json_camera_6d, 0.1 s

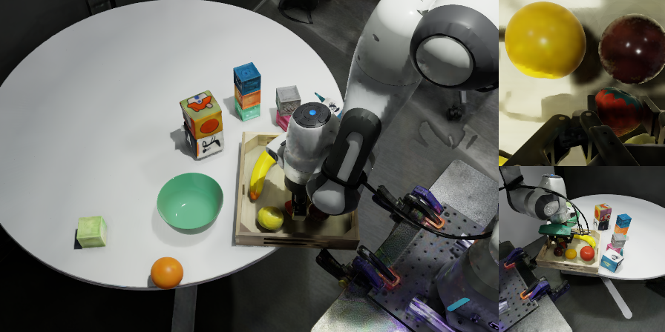R 114 101 1238, 0 57 82, -4 82 -57, 45. Camera 1110, 0 -56 -83
{"arm": {"position": [0.114, 0.101, 1.238], "rotation": [0.999, 0.039, -0.022, -0.045, 0.821, -0.570], "gripper": 0.045}}

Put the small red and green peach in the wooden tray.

{"arm": {"position": [0.110, 0.100, 1.241], "rotation": [0.999, 0.041, -0.024, -0.047, 0.823, -0.566], "gripper": 0.062}}
